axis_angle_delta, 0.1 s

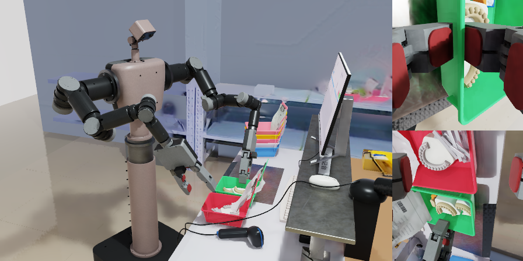R 575 -148 138, 23 48 -85, -91 -21 -36, 106. L 583 143 50, 25 -59 -77, 27 -72 64, 9. Base. Head 16 48. Camera 1482 -1174 900, -63 69 -34, 74 67 0

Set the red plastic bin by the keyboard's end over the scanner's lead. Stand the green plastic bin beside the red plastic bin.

right position: -0.1 0.0 0.0; rotation: 0.22 0.97 -0.06 0.3
left position: 0.1 -0.2 -0.2; gripper: 1.2
base: 0.0 0.0 0.0
head: -0.1 0.0
